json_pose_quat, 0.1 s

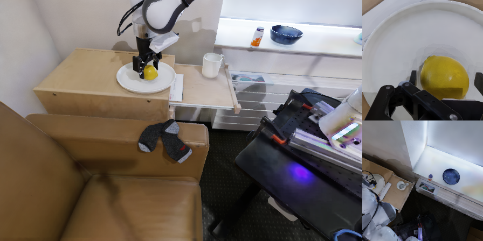R 682 249 -4, 0 -1 -100, -23 97 -1, 88. Camera 107 628 417, 48 -50 -72, -68 -73 5
{"arm": {"position": [0.682, 0.249, -0.004], "rotation": [0.001, -0.115, 0.993, -0.003], "gripper": 0.088}}

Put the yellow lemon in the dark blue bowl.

{"arm": {"rotation": [0.000, -0.113, 0.994, -0.003], "gripper": 0.084}}
